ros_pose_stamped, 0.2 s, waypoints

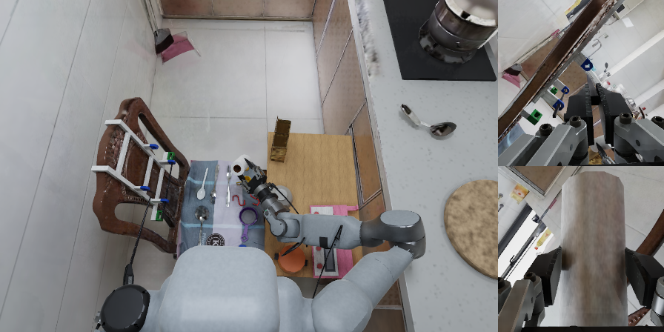R 517 13 330, 80 59 -16, -55 58 -61, 52. L 113 307 474, 99 11 8, 0 -57 82, 6. Camera 28 -34 1420, 41 2 -91, 5 -100 1
right_pose: {position: {x: 0.5167, y: 0.0131, z: 0.3296}, orientation: {x: -0.460, y: 0.606, z: -0.009, w: 0.649}}
right_gripper: {position: 0.0519}
left_pose: {position: {x: 0.1129, y: 0.3074, z: 0.4744}, orientation: {x: 0.581, y: 0.350, z: 0.668, w: 0.306}}
left_gripper: {position: 0.0061}

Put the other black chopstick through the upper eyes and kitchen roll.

right_pose: {position: {x: 0.4987, y: 0.0519, z: 0.3558}, orientation: {x: -0.499, y: 0.546, z: -0.034, w: 0.672}}
right_gripper: {position: 0.0108}
left_pose: {position: {x: 0.1129, y: 0.3074, z: 0.4742}, orientation: {x: 0.581, y: 0.350, z: 0.668, w: 0.306}}
left_gripper: {position: 0.0000}
